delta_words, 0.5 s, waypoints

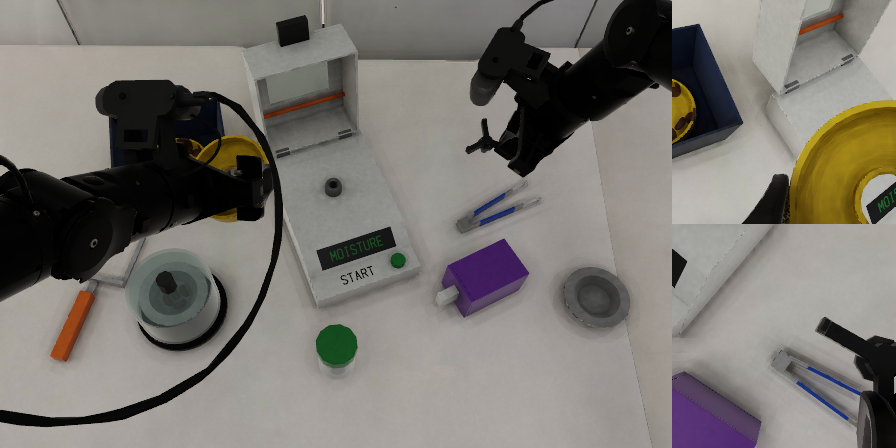R 191 572 417, -29 94 16, 49 0 87, 6. L -108 501 333, 35 69 64, 94 -27 -23, 86. Camera 713, 0 87 49, 100 0 0

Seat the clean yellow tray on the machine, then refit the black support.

R right 0 tipaway 0 close 6 L right 29 down 11 away 58 tipnear 3 ccw 1 tipleft 4 close 6
